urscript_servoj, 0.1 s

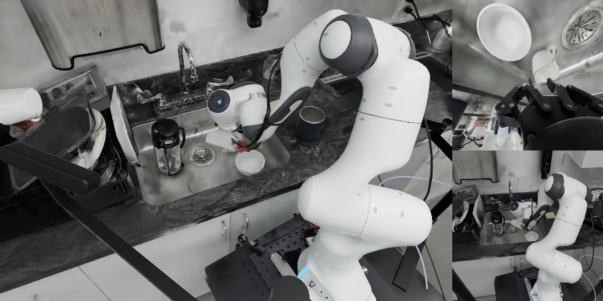R joints -45 35 44 -127 -95 137 123, 578 -57 127, 32 -44 -84, 80 60 -1, 46. Camera -153 403 997, 57 -32 -75, -49 -87 0
servoj([-0.7879, 0.6194, 0.7717, -2.2169, -1.6628, 2.3978, 2.1430])
rq_move(123)

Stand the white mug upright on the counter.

servoj([-0.8386, 0.5784, 0.7974, -2.2631, -1.6256, 2.4585, 2.1024])
